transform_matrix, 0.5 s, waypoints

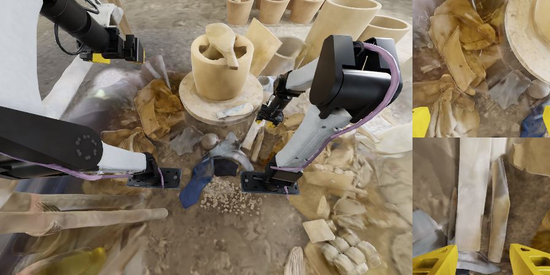R 291 -259 165, 0 7 -100, -32 -95 -7, 43. L 280 270 501, 49 1 -87, 0 -100 -1, 94. Camera -97 -8 737, 46 5 -89, 5 -100 -3
right matrix: 0.948 -0.320 0.000 0.291 -0.319 -0.945 0.069 -0.259 -0.022 -0.065 -0.998 0.165; gripper: 0.043
left matrix: 0.872 -0.001 0.490 0.280 -0.008 -1.000 0.012 0.270 0.490 -0.015 -0.872 0.501; gripper: 0.094

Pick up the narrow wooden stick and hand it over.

right matrix: 0.939 -0.337 -0.068 0.276 -0.336 -0.941 0.021 -0.274 -0.071 0.003 -0.997 0.163
left matrix: 0.872 -0.001 0.490 0.280 -0.008 -1.000 0.012 0.270 0.490 -0.014 -0.872 0.501
